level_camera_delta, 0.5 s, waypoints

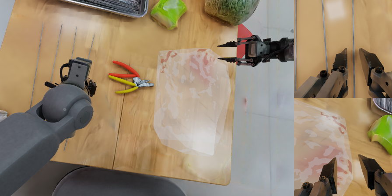R 432 744 371, -65 73 21, -16 -40 90, 36. L 9 834 280, 9 85 52, 98 0 -18, 19. Camera 848, 24 94 26, 97 -25 0

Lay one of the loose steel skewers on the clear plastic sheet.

R500500500500500500499 L501508500500500500499
